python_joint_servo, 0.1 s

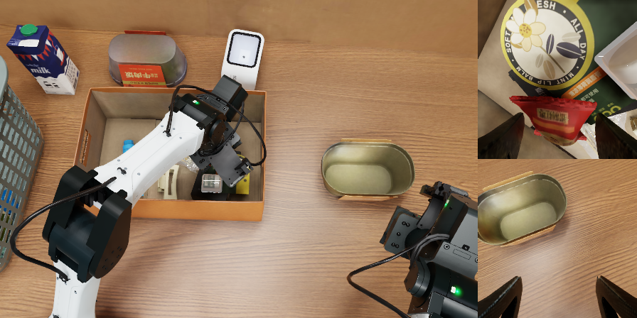R joints -21 53 52 -54 -1 -1, 234 -335 216, 54 -18 -82, -33 -94 -1, 60. L joints -30 125 100 -55 -3 108, 402 28 76, 17 -5 -98, -68 72 -15, 54. Camera 64 -44 923, 36 2 -93, 6 -100 0
right.servo_j([-0.358, 0.931, 0.908, -0.935, -0.024, -0.017])
right.gripper.move(0.060)
left.servo_j([-0.519, 2.183, 1.740, -0.955, -0.044, 1.888])
left.gripper.move(0.054)

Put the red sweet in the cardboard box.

left.servo_j([-0.522, 2.079, 1.772, -1.025, -0.045, 1.886])
